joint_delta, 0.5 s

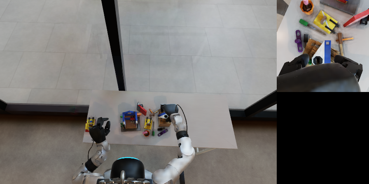R joints -58 -57 69 37 0 -6 6, 381 -210 94, -10 25 -96, 91 41 1, 57, tips -22 52 131, -25 116 125, -51 43 53. L joints -7 35 -33 -38 17 49 59, 304 127 218, 85 -44 -30, 47 34 82, 15, tips 19 70 124, 14 87 122, 47 33 51. Camera 31 -30 1110, 45 -1 -89, 0 -100 2

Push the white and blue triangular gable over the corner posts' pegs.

R501502501503499499498449t501510499i502493499 L500500500500500500500506t500500500i500500500
